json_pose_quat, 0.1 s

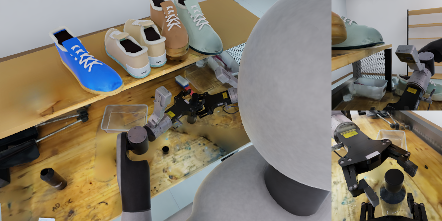R 384 -120 88, 39 82 -43, 90 -43 0, 59. L 384 -111 151, 25 -97 0, -97 -25 -1, 58. Camera 15 208 724, 52 -28 -81, -48 -88 0
{"right": {"position": [0.384, -0.120, 0.088], "rotation": [0.284, -0.714, -0.451, -0.454], "gripper": 0.059}, "left": {"position": [0.384, -0.111, 0.151], "rotation": [0.433, 0.557, -0.436, 0.559], "gripper": 0.058}}

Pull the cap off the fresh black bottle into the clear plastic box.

{"right": {"gripper": 0.016}, "left": {"gripper": 0.014}}
